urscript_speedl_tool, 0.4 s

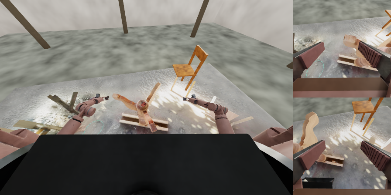R 438 715 516, -3 69 72, 100 4 0, 81. L -448 703 517, -1 66 75, 100 -2 3, 81. Base. Camera 1657, 0 81 59, 100 0 0

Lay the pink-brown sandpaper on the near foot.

speedl(in_tool([0.000, 0.000, 0.000, 0.00, 0.00, 0.00]), a=5) # right
rq_move(1) # right
speedl(in_tool([0.000, 0.000, 0.000, 0.00, 0.00, 0.00]), a=5) # left
rq_move(1) # left
set_base([0.033, 0.028, -0.096])
